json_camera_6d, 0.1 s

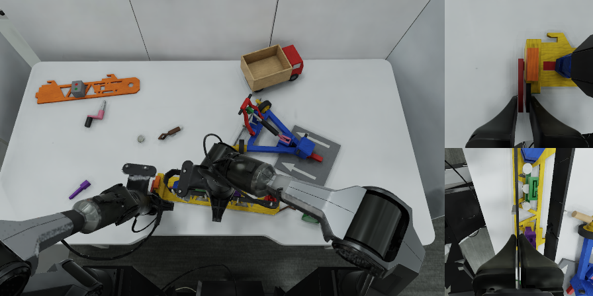R 0 112 756, 2 38 92, 14 -92 38, 3. L -185 140 823, 6 15 99, 99 12 -8, 15. Camera 847, -2 -40 -92
{"right": {"position": [0.000, 0.112, 0.756], "rotation": [-0.990, -0.116, 0.075, 0.136, -0.916, 0.377], "gripper": 0.003}, "left": {"position": [-0.185, 0.140, 0.823], "rotation": [0.127, -0.981, 0.143, 0.990, 0.117, -0.079], "gripper": 0.015}}

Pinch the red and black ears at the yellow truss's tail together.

{"right": {"position": [0.002, 0.116, 0.765], "rotation": [-0.989, -0.118, 0.086, 0.142, -0.910, 0.390], "gripper": 0.000}, "left": {"position": [-0.185, 0.140, 0.823], "rotation": [0.127, -0.981, 0.143, 0.990, 0.117, -0.079], "gripper": 0.011}}
